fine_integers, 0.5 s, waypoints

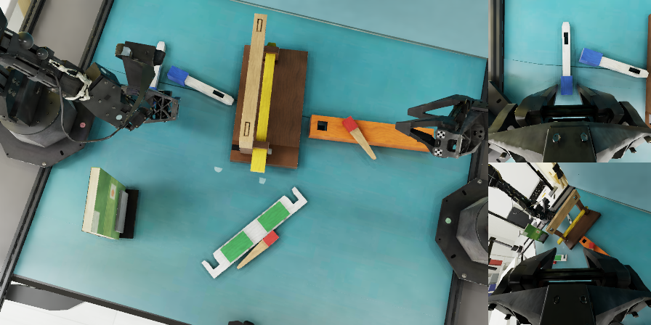R 118 -221 212, 10 89 -45, 71 -38 -59, 62. L 101 272 17, 46 8 -88, 10 -99 -4, 43. Camera -206 -21 979, 23 6 -97, 26 -97 0
11832,-22121,21216,-19476,-7496,-5999,6205,10065,27153,1726,-29865,-1323,-7428,4289

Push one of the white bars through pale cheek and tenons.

11826,-22108,21213,-19476,-7501,-6003,6275,10065,27153,1726,-29865,-1323,-7428,0
